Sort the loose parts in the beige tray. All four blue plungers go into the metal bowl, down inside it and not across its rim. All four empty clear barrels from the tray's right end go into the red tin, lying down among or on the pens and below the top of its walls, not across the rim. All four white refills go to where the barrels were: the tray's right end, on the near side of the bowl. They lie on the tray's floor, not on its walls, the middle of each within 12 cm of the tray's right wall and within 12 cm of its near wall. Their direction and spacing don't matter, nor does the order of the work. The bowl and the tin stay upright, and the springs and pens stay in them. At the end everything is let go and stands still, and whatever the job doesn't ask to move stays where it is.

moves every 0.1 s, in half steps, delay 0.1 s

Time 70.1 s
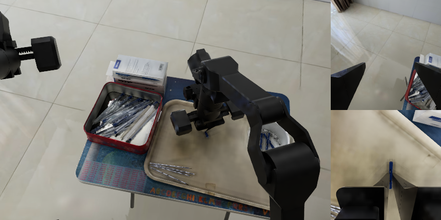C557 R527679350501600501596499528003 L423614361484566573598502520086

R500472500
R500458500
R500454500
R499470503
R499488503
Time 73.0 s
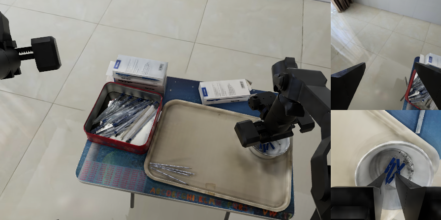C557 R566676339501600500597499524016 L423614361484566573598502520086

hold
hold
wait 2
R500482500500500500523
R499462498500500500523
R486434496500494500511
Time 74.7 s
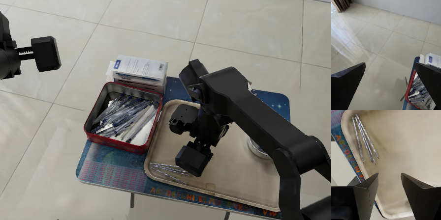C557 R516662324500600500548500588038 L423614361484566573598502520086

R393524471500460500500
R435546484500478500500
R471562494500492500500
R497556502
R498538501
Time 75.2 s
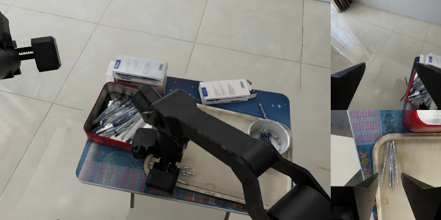C557 R502673320500600500531500595038 L423614361484566573598502520086

R500518500
R500508500
hold
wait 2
R499504503
R499506503
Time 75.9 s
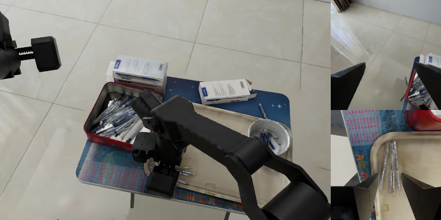C557 R502675320500600500531500595038 L423614361484566573598502520086

R498508504
R500508504
R499506503
R501506502
R500508500
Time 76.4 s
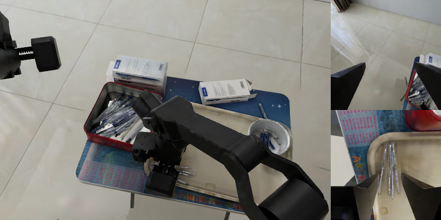C557 R502677321500600500531500595038 L423614361484566573598502520086

R500508500
R499508498
R500508500
R500506500
R500506500
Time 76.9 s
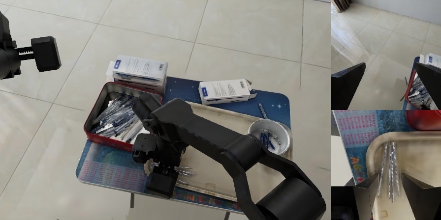C557 R502679321500600500531500595038 L423614361484566573598502520086

R502506499
R502508499
R499508498
R500500500
R500500500
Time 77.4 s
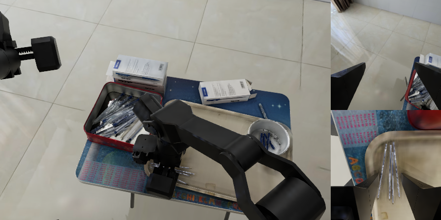C557 R502679321500600500531500595038 L423614361484566573598502520086

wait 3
R500504500
R500504500
R500504500500500500493
R500504500500500500493
R499504498500500500491
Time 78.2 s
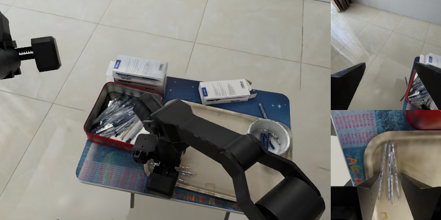C557 R502679322500600501531499595028 L423614361484566573598502520086

R498504497
R499502498500500500489
R502502499500500500493
R501502497500500500489
R499496498
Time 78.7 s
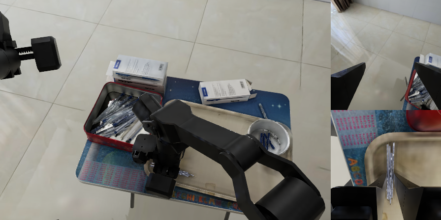C557 R501679322500600501531499595014 L423614361484566573598502520086

R500498496497500499486
R499498498499500498489
R500498500500500500492
R500500500500500500492
R500500500500500500492
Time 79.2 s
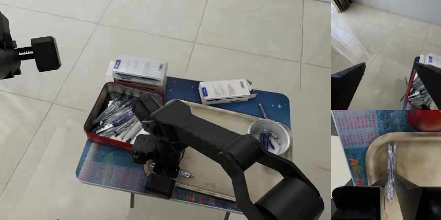C557 R501679321500600500531500595008 L423614361484566573598502520086

R502486499
R502472499
R498460501
R498458501
R498474501
R500490500
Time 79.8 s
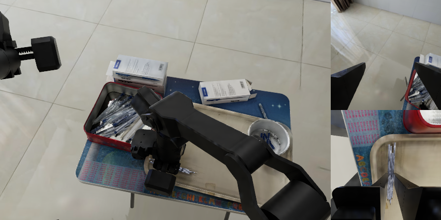C557 R502672321500600500531500595008 L423614361484566573598502520086

hold
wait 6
R515492498
R529484495
R566488487
R596496482
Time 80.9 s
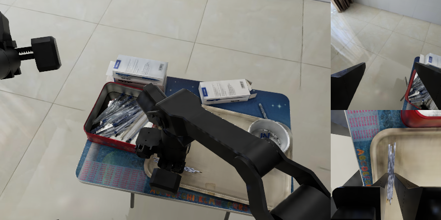C557 R508670319500600501531499595008 L423614361484566573598502520086

R617502479500498500493
R621502479
R623504478502496499493
R619504478
R606510480502496499493
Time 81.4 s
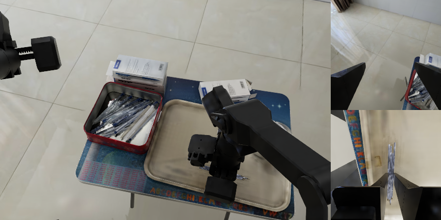C557 R535670315500600501530499595008 L423614361484566573598502520086

R594514483
R567528489
R544538493
R518536499
R506530499
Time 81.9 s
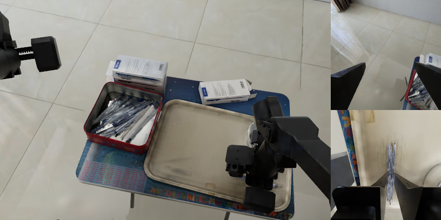C557 R554677311500600502528498596008 L423614361484566573598502520086

R498514501
R500506500
R500500500500500500514
R500500500500500500513
R500500500500500500512
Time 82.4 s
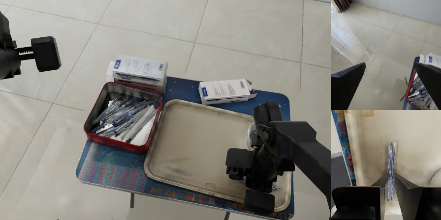C557 R553679311500600502528499596024 L423614361484566573598502520086

hold
hold
hold
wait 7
R500482500500500500531
R500466500500500500531
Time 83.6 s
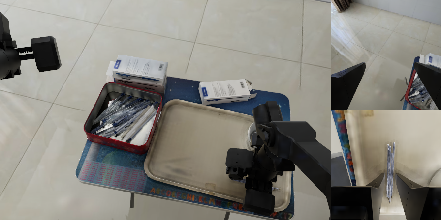C557 R553678312500600502528498596032 L423614361484566573598502520086

R503432501500500500518
R507406500
R514394508
R517396509
R517410509
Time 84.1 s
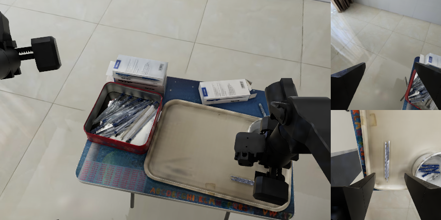C557 R555658312500600501528499596050 L423614361484566573598502520086

R513426506
R509450504
R506464503
R503484501
R501494502
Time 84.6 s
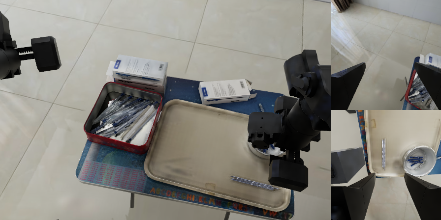C557 R558644314500600502528498596050 L423614361484566573598502520086

hold
hold
hold
hold
hold
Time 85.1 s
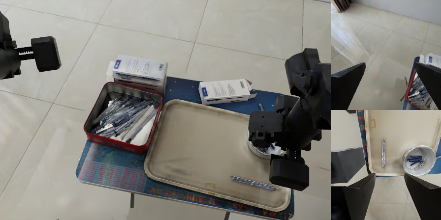C557 R558644314500600502528499596050 L423614361484566573598502520086

hold
hold
hold
hold
hold
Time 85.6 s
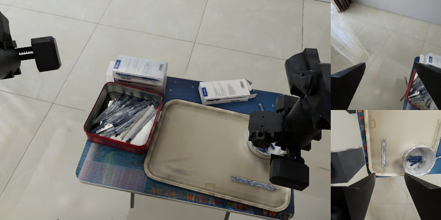C557 R558644314500600502528499596050 L423614361484566573598502520086

hold
hold
hold
hold
hold
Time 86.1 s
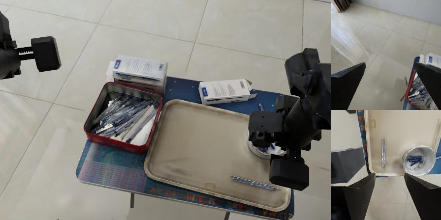C557 R558644314500600501528499596050 L423614361484566573598502520086

done
